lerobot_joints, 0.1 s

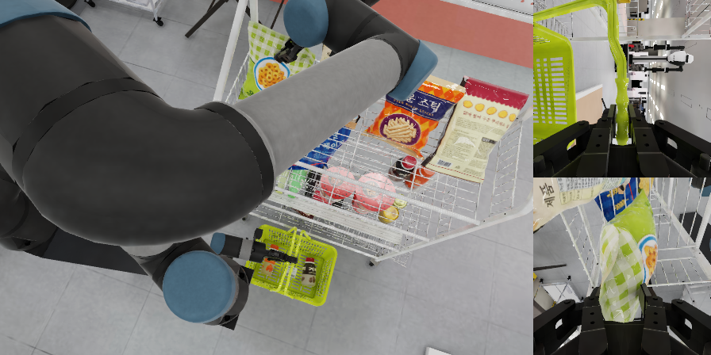R joints -206 -82 106 -103 -62 69, 538 -233 1088, 6 49 -87, -99 14 1, 36. L joints -269 47 25 -246 -84 -91, 171 -413 445, 12 -99 -12, 1 -12 99, 12. Camera 24 -364 1710, 31 11 -94, 32 -95 0
{"right_j1.pos": -206.1, "right_j2.pos": -82.1, "right_j3.pos": 105.8, "right_j4.pos": -103.2, "right_j5.pos": -61.7, "right_j6.pos": 69.3, "right_grip.pos": 42, "left_j1.pos": -269.0, "left_j2.pos": 47.1, "left_j3.pos": 25.4, "left_j4.pos": -245.6, "left_j5.pos": -84.0, "left_j6.pos": -90.9, "left_grip.pos": 15}

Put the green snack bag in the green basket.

{"right_j1.pos": -206.6, "right_j2.pos": -83.2, "right_j3.pos": 105.4, "right_j4.pos": -101.6, "right_j5.pos": -61.7, "right_j6.pos": 68.7, "right_grip.pos": 0, "left_j1.pos": -269.0, "left_j2.pos": 47.1, "left_j3.pos": 25.4, "left_j4.pos": -245.6, "left_j5.pos": -84.0, "left_j6.pos": -90.9, "left_grip.pos": 0}
